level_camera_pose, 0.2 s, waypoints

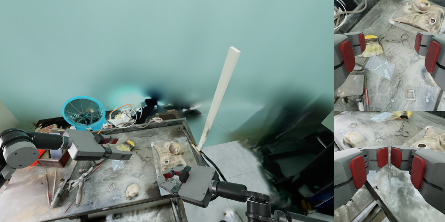R -15 740 367, -69 58 43, 54 2 84, 10. L -218 656 474, 50 73 46, 66 2 -75, 106. Base. Camera 787, 0 66 75, 100 0 0
R496685342431558543554502584010 L446664368550573546566502425106 B500500500

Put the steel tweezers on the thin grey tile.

R499685341431558543554502584009 L445664368550573546566502425106
